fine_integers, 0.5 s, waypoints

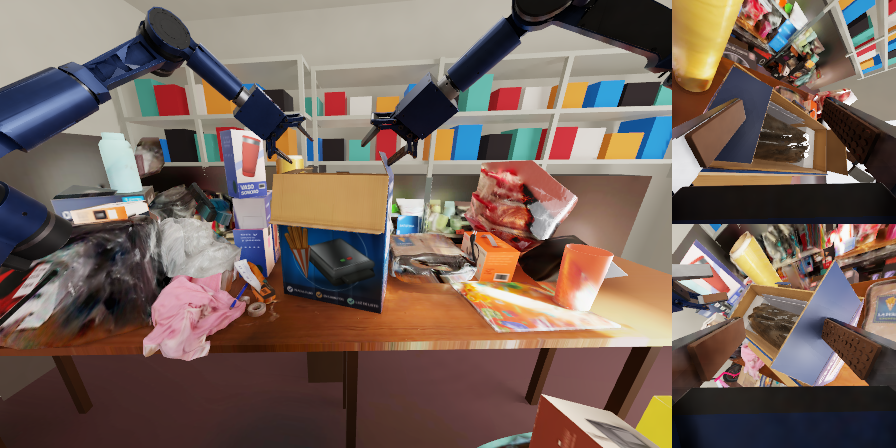R 554 -106 415, 59 56 -59, 25 -81 -52, 75. L 645 84 426, 56 -59 -58, -5 -72 69, 75. Base. Camera 2 1 401, 96 -2 -28, -2 -100 -1
55364,-10618,41472,-23590,-728,-8977,7525,64455,8391,42607,22734,2253,7242,7536,0,0,0

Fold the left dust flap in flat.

55981,-8987,41368,-23586,-716,-8975,7525,64751,7340,42327,22699,2281,7248,7536,-1,-1,-1
